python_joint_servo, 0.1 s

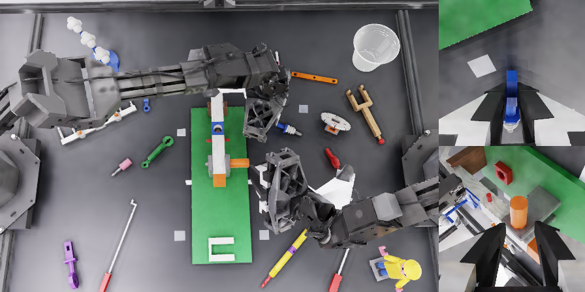R joints 22 12 36 108 -53 62, 2 -64 87, 62 48 -62, -70 -1 -71, 24. L joints 15 50 -36 -6 70 -140, 132 -107 31, -6 -13 -99, 92 -39 0, 8. Camera -156 -7 800, 29 1 -96, -1 -100 -1
right.servo_j([0.379, 0.218, 0.637, 1.884, -0.924, 1.076])
right.gripper.move(0.024)
left.servo_j([0.256, 0.872, -0.628, -0.098, 1.213, -2.450])
left.gripper.move(0.008)

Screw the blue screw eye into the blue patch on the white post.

right.gripper.move(0.025)
left.servo_j([0.255, 0.836, -0.653, -0.095, 1.264, -2.458])
left.gripper.move(0.000)
